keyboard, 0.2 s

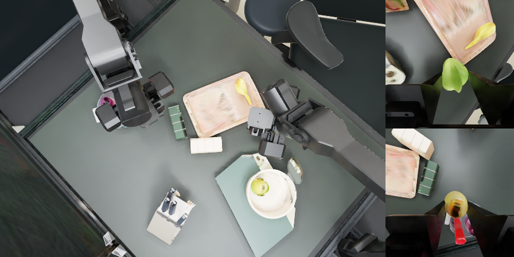R -138 648 160, 4 98 -20, -82 -8 -56, 34. L 211 699 155, -4 95 30, 21 -29 94, 47. Camera 756, -1 98 18, 100 1 0

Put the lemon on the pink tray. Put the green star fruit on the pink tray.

R> d61 f8 w12 q9 x5 L> x4
